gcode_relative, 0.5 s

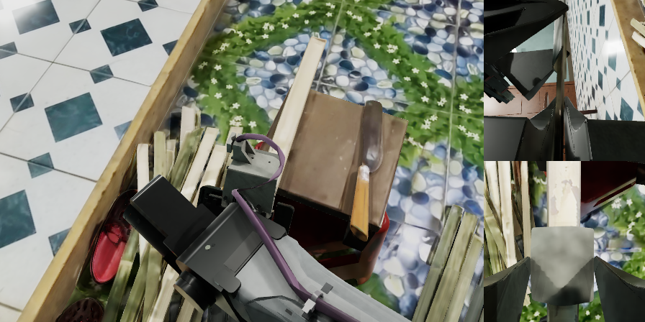R 308 -15 44, 57 -30 -76, -42 -91 4, 65. L 245 26 40, 99 -12 -10, -9 6 -99, 6. Camera 106 16 602, 52 -7 -85, -13 -99 0

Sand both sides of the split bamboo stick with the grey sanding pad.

T1 G91 G1 X17.8 Y-12.2 Z50.0 A-0.2 B-0.5 C-1.0 S51.3
T2 G91 G1 X-0.3 Y-2.1 Z-2.4 A-4.9 B-0.9 C-0.6 S0.0
